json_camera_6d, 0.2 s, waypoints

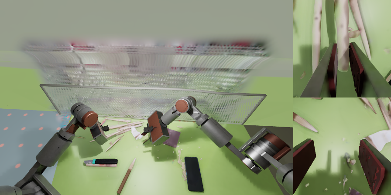R -10 226 768, -57 64 52, -16 -70 69, 48. L -250 239 828, 15 63 76, 53 60 -60, 12. Base. Camera 814, -1 -71 -71
{"right": {"position": [-0.010, 0.226, 0.768], "rotation": [-0.808, -0.306, -0.504, -0.164, -0.704, 0.691], "gripper": 0.048}, "left": {"position": [-0.250, 0.239, 0.828], "rotation": [0.834, -0.493, 0.249, 0.533, 0.598, -0.599], "gripper": 0.012}, "base": [0.000, 0.000, 0.000]}

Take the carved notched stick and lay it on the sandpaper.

{"right": {"position": [-0.011, 0.226, 0.768], "rotation": [-0.808, -0.305, -0.504, -0.165, -0.704, 0.691], "gripper": 0.047}, "left": {"position": [-0.215, 0.245, 0.821], "rotation": [0.869, -0.451, 0.204, 0.468, 0.616, -0.634], "gripper": 0.000}, "base": [0.000, 0.000, 0.002]}
